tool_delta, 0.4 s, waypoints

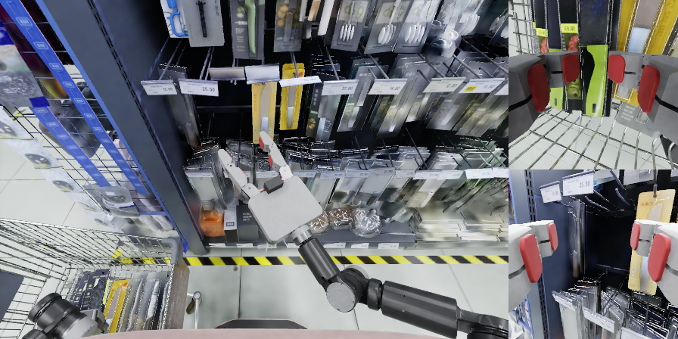R -41 467 469, -49 -18 85, 87 0 50, 106. L -585 982 87, -30 95 -4, 94 30 15, 29. Base. Camera 1461, -2 77 64, 100 2 0

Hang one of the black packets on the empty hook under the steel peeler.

R500500500500500500500 L501499499500500500514
